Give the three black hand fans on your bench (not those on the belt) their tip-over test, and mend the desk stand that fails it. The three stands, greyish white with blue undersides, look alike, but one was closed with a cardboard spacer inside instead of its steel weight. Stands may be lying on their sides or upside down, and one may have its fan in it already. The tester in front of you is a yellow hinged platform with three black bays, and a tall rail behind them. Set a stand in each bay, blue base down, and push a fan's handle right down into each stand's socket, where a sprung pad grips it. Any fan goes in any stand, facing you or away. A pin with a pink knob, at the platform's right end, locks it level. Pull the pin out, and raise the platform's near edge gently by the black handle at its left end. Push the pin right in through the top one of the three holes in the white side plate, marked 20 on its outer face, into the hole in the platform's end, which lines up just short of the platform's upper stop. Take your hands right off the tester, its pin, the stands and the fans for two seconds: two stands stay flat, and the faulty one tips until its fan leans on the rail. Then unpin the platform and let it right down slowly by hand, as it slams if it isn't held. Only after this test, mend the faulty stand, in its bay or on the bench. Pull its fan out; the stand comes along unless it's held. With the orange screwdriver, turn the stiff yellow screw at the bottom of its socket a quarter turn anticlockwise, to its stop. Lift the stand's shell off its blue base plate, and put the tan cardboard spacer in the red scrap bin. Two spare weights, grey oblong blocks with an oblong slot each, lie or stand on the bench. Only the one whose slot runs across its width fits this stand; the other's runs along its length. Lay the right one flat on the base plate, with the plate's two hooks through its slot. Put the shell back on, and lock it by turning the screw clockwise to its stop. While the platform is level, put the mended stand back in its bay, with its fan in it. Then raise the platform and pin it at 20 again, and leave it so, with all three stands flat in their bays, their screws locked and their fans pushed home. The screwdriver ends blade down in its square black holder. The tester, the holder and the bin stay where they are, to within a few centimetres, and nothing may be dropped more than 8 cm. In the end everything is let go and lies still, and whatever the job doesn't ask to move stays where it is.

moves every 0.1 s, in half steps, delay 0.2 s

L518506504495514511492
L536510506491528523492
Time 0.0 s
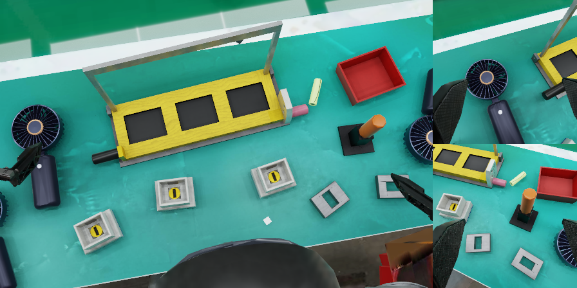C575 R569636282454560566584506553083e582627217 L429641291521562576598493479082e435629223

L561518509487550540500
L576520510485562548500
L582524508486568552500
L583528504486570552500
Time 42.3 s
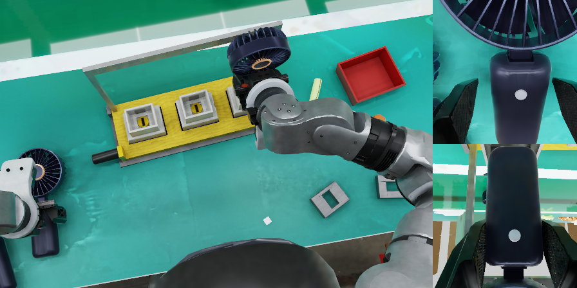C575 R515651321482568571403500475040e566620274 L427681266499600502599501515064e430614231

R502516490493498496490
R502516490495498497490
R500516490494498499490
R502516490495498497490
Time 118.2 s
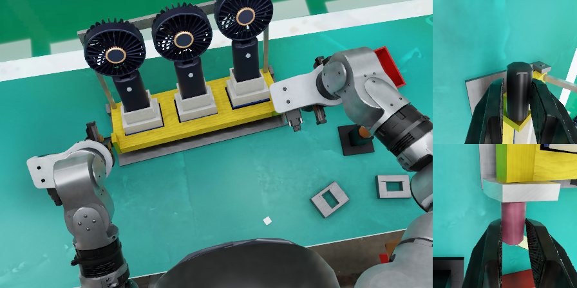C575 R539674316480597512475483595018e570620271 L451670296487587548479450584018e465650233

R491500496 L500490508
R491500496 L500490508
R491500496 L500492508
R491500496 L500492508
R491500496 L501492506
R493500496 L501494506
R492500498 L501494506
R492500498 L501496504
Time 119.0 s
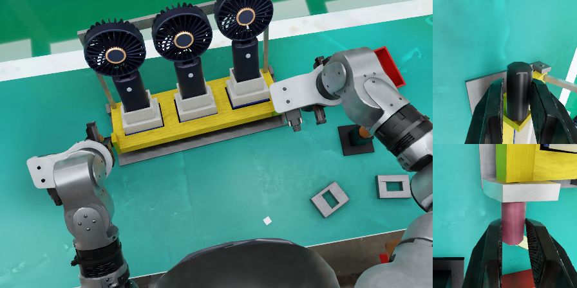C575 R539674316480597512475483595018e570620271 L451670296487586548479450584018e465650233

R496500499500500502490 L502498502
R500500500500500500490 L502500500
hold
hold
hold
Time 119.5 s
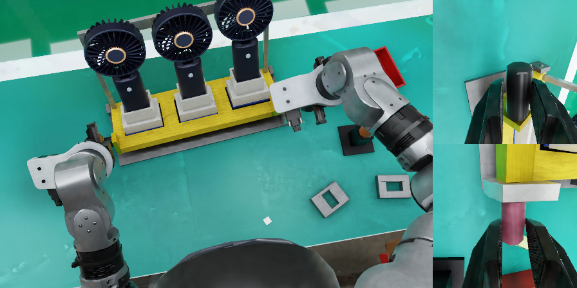C575 R539674316480597512475483595018e570620271 L451670296487586550479448583019e466650232

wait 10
R496500499500500500518 L500500500498500500530
R498500500500500500518 L500500500498500500530
R498500500500500500514 L500502500498502502524
R519496508503506497500 L499504496496502501505
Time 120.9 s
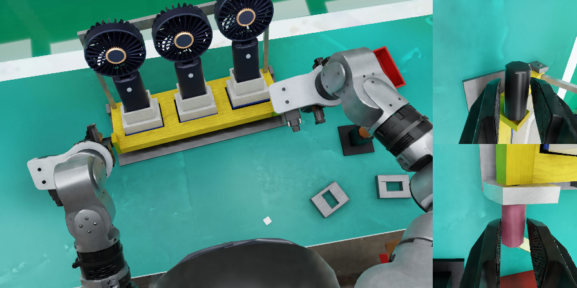C575 R538674315479597511474483595027e570620271 L451670297487585551477447582033e466651232

R521496507503506497500 L499504496
R519496506503506497500 L497504495
R521496509501506496500 L497504495
R523478509501508496500 L499488487
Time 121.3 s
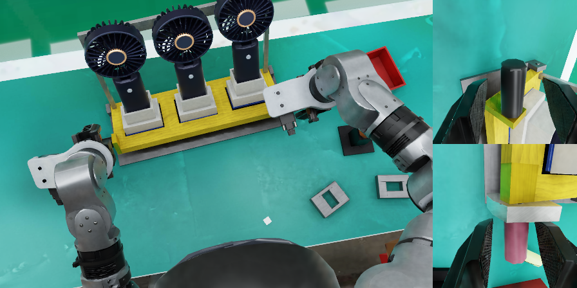C575 R536674314478597510472483595035e570620271 L451669297487585551478447582047e466650232

R527460508501508496500 L500472480
R527446506503508497500 L501460476
R527442508503508497500 L505458477e366440495
R521460507503506497500 L521486478493502494500
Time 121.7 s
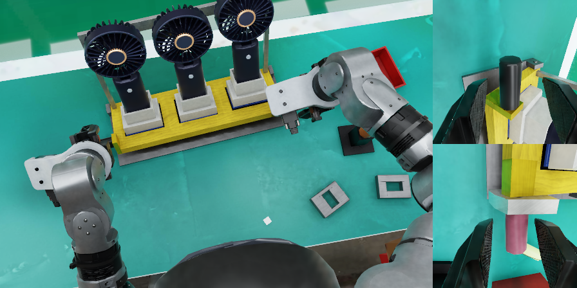C575 R537671314478597510473484595035e571619271 L450666296485584552479446582047e462649232

R518476510503506497500 L520502484494498490500
R518488510503506497500 L506510491495498495500
R518490510503508497500 L491502494
R520490511503508497500 L486500497
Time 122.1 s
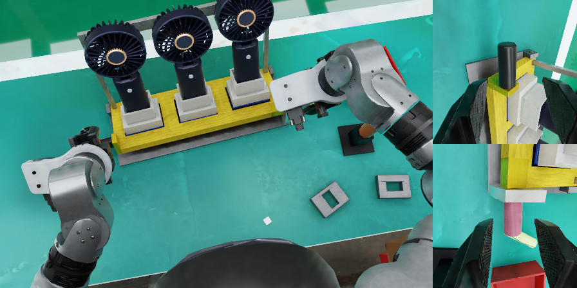C575 R538666314478597510472484595035e572617271 L453662294488585551479447582047e448643232

R520490511503508497500 L486500497
R518490510503506497500 L486500497
R518490510503508497500 L486500497
R520490513505508497500 L487500495
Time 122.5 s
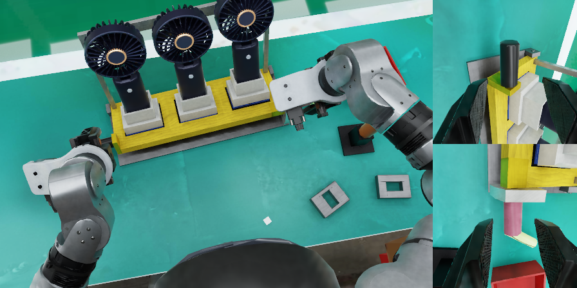C575 R538666314478597510473484595035e572617271 L453662294489585551478447582047e447642232

R518490512505508497500 L486500497
R520490513503506497500 L484500497
R520492511503506497500 L484500497
R520492511503508497500 L484498497
R520492511503508497500 L485500495
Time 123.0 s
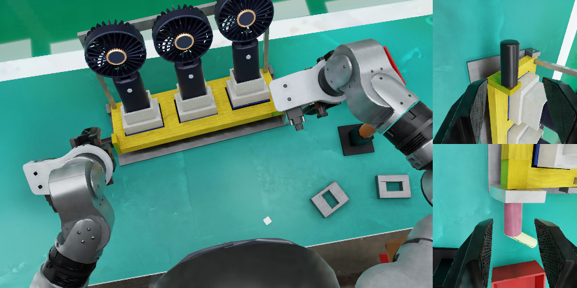C575 R538666314478597510472484595035e572617271 L453662294489585551478447582047e447642232

R520492511503508497500 L485500495
R520492511503506497500 L486500497
R520492511503506497500 L486500497
R520492511503508497500 L484500497
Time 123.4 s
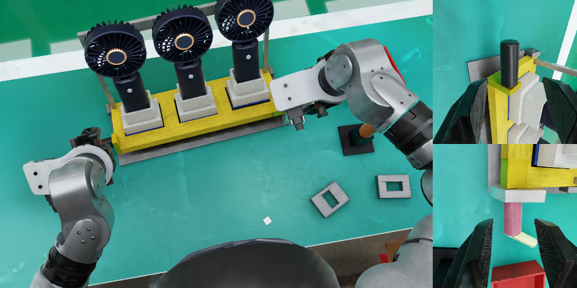C575 R538666314478597510472484595035e572617271 L453662294489585551479447582047e447642232

R520492511503508497500 L484500497
R520492511503508497500 L484498497
R520492511503508497500 L484498497
R520492511503508497500 L484500497
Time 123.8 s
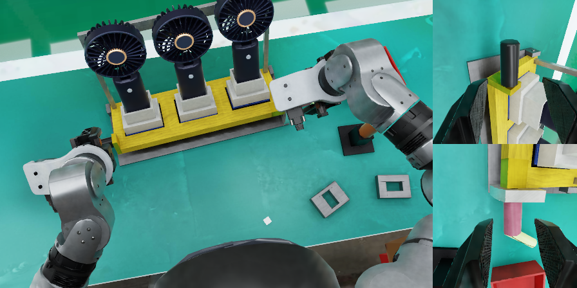C575 R538666314478597510472484595035e572617271 L453662294489585551479447582047e447642232

R520492511503508497500 L484500497
R520492511503508497500 L484500497
R520492511503508497500 L484498497
R515494507502506498500 L484500497
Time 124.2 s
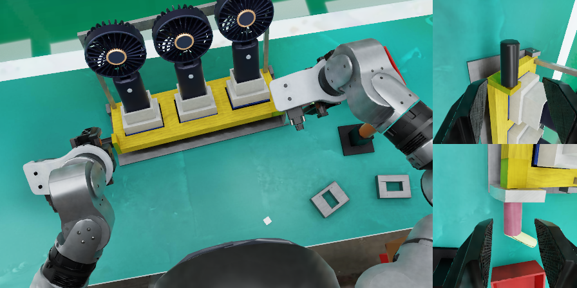C575 R538666314478597510473484595035e572617271 L453662294489585551479447582047e447642232

R511496506 L489500495
R507498504 L489500495
R506500501 L489500495
R504500501 L488500497
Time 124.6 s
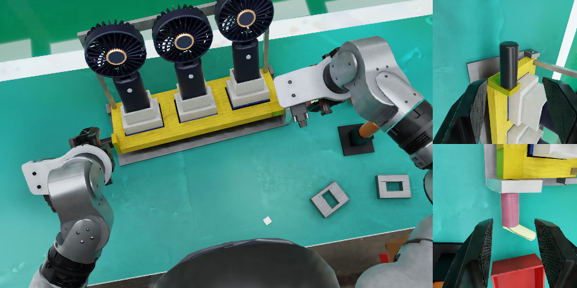C575 R539665315479597511475483595035e573616271 L453662294488585551479447582047e447642232

R504500501 L488500497
R504500501 L490500498
R504500501 L490500498
R504500501 L488500497
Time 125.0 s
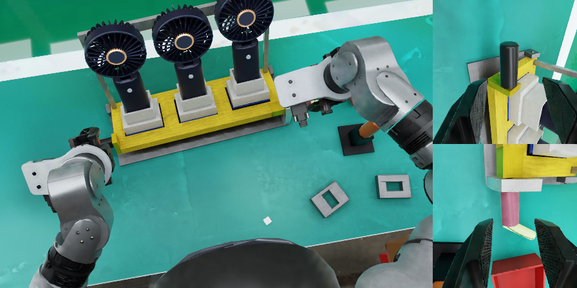C575 R540665315479597511475483595035e573616271 L453662294488585551479447582047e447642232

L488500497
L490500498
R500524502 L486508499
R497550505 L481516502
R495552503 L482534508
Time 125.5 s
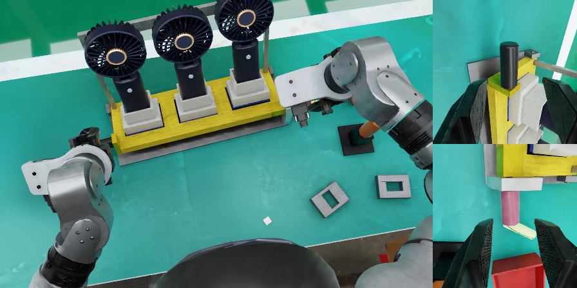C575 R540665315479597512476483596035e573616271 L453662294488585551479447582047e447642231

R500538502 L482546515
R502518502 L487542513e528520496
R500510500 L490532508e529520496
R500506498 L485516503497500505500
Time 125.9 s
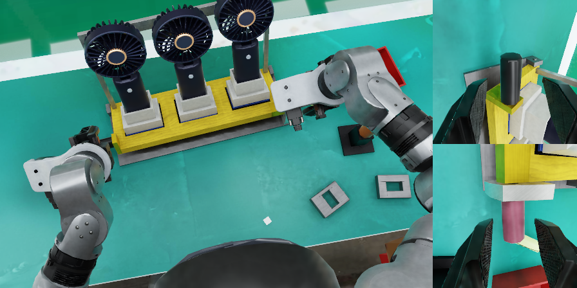C575 R539672315478597512476483596035e571619271 L452667296488585551478447582047e448643231

R500504498 L478504499498498508500
R500506498 L486502497497498505500
R500506498 L489502495
R500504500 L489502495
